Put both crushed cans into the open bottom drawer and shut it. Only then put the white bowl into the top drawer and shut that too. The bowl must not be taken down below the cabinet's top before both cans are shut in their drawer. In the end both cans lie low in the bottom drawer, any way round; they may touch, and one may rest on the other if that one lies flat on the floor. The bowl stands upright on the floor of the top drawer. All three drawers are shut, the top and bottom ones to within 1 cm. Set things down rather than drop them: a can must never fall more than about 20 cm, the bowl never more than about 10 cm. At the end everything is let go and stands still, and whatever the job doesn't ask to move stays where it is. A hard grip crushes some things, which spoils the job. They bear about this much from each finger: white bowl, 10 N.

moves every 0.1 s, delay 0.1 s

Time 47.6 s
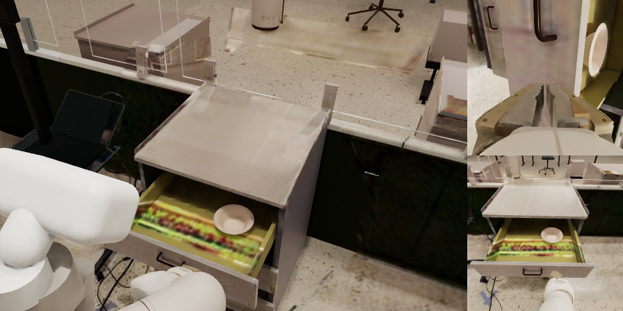C539 R476766433532563571474578443000e470650329

R511505525
R511503526
R500500500
R500500500
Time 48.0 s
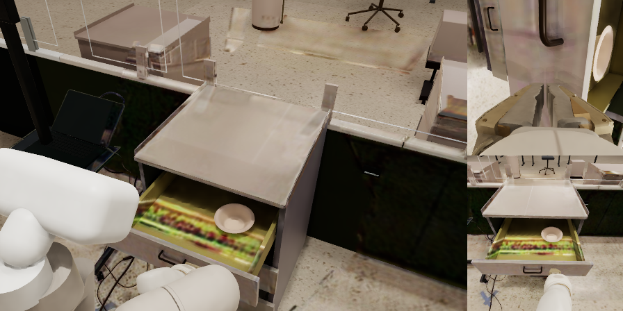C539 R477768436531563571474577442000e476652335

R503501505
hold
hold
hold
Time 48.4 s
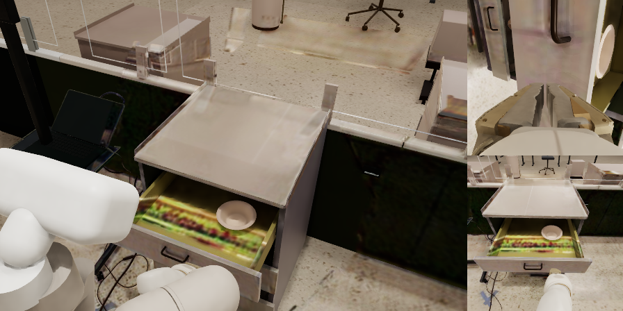C539 R478768437531564571474577442000e476652335

R502500505
R504501510
R504501511
R504501511
R505501511
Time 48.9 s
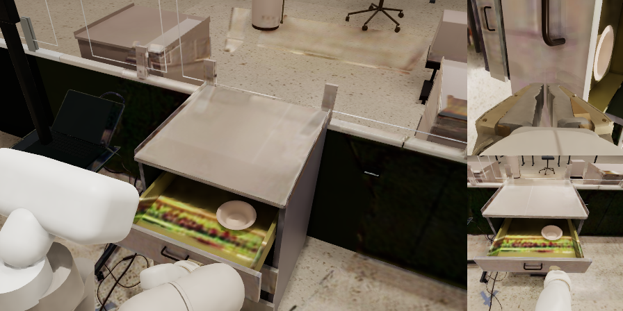C539 R479768441531563571474577442000e479653338

R505502511
R506501513
R507500515
R508500519
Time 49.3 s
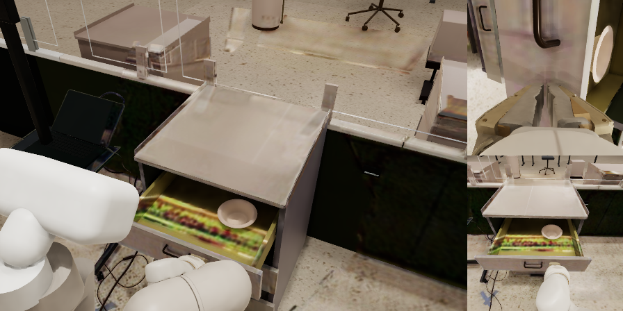C539 R481769446531564571474577442000e482654342

R510500522
R512500527
R513500530
R515500534
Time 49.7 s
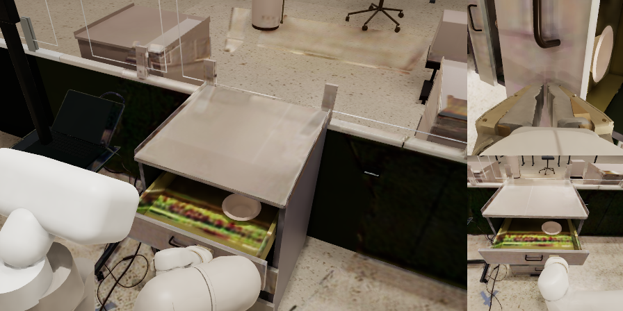C539 R486769455531564571474577442000e486657349

R516500537
R517500539
R517500539
R515500536
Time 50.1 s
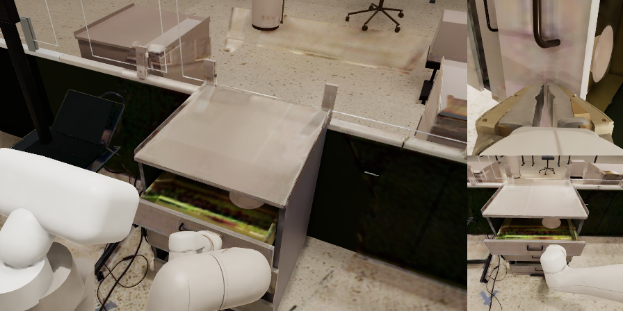C539 R493769470531564571474577442000e491661358

R514500532
R512500528
R510500525
R508500520
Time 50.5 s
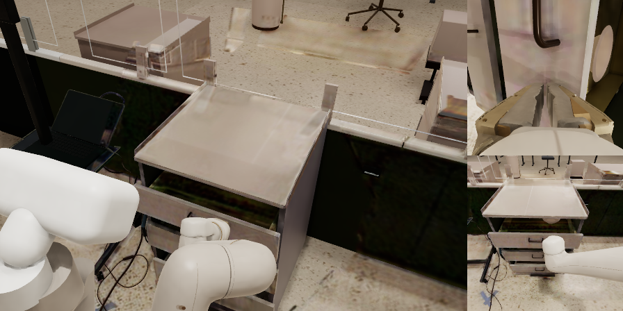C539 R498769483531564571474577442000e494665367

R507500517
R505500512
R503500509
R501500505
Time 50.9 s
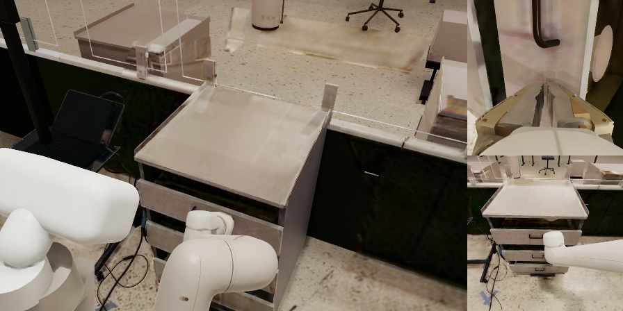C539 R501768489531563571474577442000e495667371

R500500502
hold
hold
R494495489
R489490477
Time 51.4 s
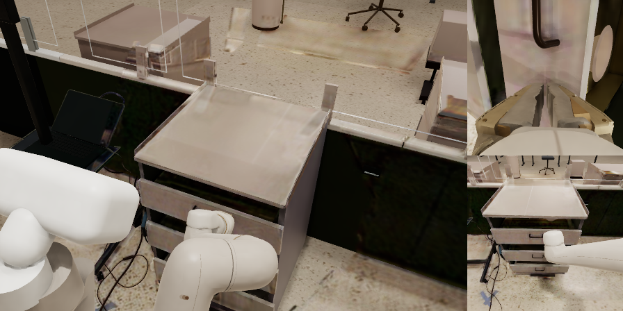C539 R501768489531564571474577442000e495666370

R486482466500500500517
R485477460500500499517
R485474460500500499540
R486473462500501499535
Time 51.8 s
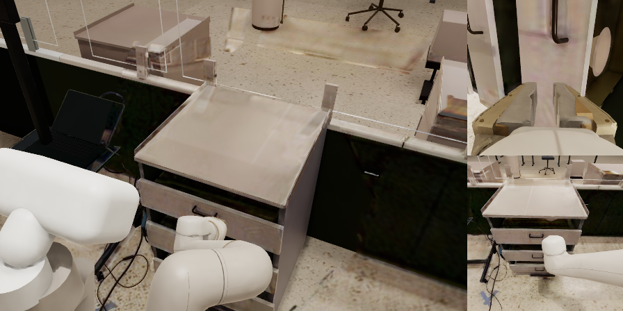C539 R494762476530564570474577441022e490660358

R488476469501500499540
R491480475501500499525
R496490485500500500511
R499496495
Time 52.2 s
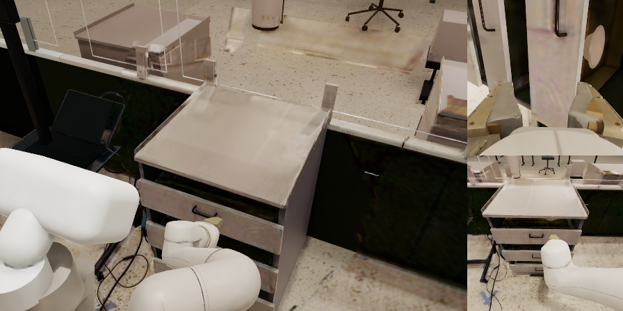C539 R490754465531564571474577442069e484654345

R500500498
R501500498
R501500498
hold
hold
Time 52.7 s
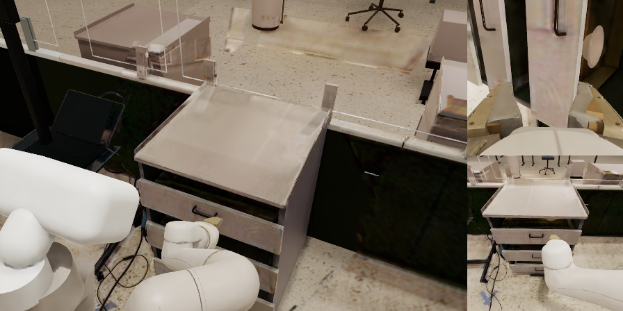C539 R490753464530564571474577442069e483654344

hold
hold
hold
hold
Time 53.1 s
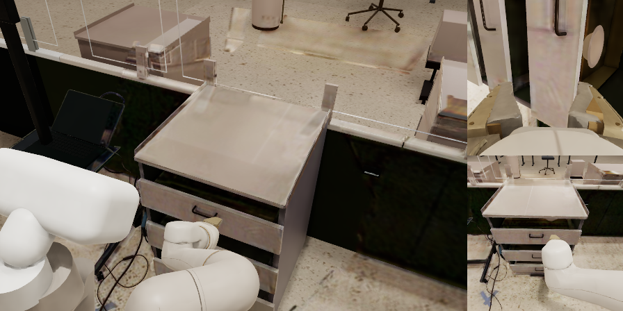C539 R490753464530564570474577441069e483654344

hold
hold
hold
hold
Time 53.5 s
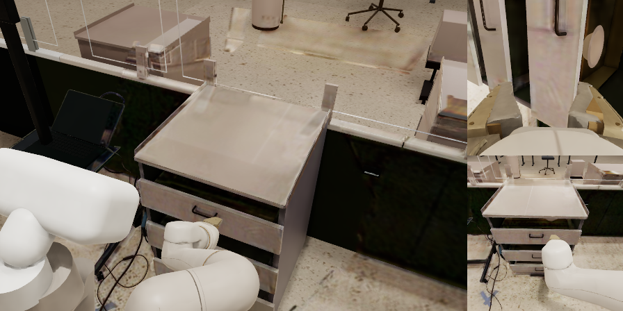C539 R490754464530564570474577441069e483654344

hold
hold
hold
hold
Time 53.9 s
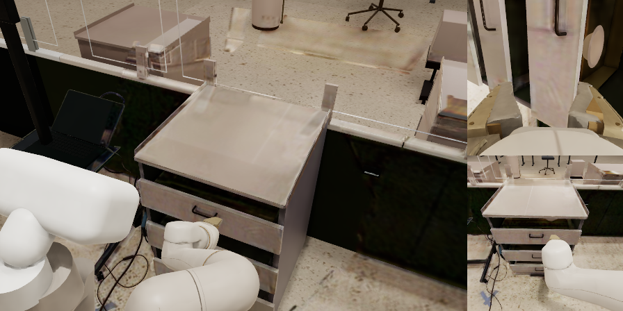C539 R490754464530564570474577441069e483654344

done
